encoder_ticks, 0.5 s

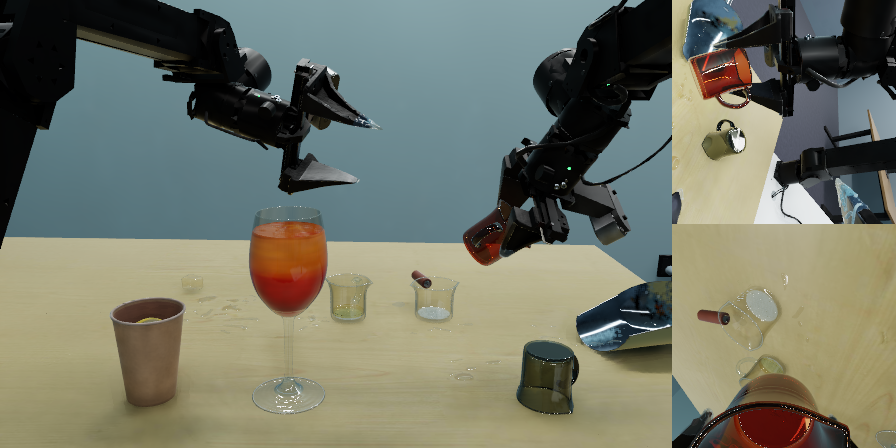R joints 10 85 68 -40 -15 104, 365 -196 147, 46 35 -82, -88 9 -46, 54. L joints -22 117 110 -56 70 -1, 355 -19 244, -20 -93 -31, -50 -18 85, 78. Camera -332 -7 320, 97 2 -23, 2 -100 0
2156,3011,2817,1595,1876,3227,54,1802,3375,3296,1414,2842,2031,78

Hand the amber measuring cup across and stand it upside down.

2163,2828,2461,2301,1626,3587,13,1788,3418,3325,1515,2897,1917,88
